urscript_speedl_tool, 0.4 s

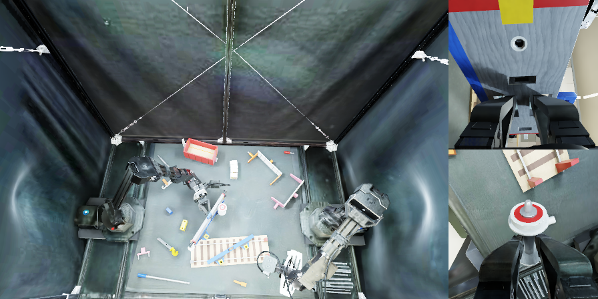R 259 1084 27, -8 98 19, 37 -15 92, 12. L -36 1126 235, 51 -1 -86, -2 -100 0, 15. Camera 1235, 2 89 45, 100 -2 0

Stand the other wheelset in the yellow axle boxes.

speedl(in_tool([0.106, -0.001, 0.019, -0.11, 0.34, 0.21]), a=5) # right
rq_move(255) # right
speedl(in_tool([0.000, 0.000, 0.000, 0.00, 0.00, 0.00]), a=5) # left
rq_move(255) # left
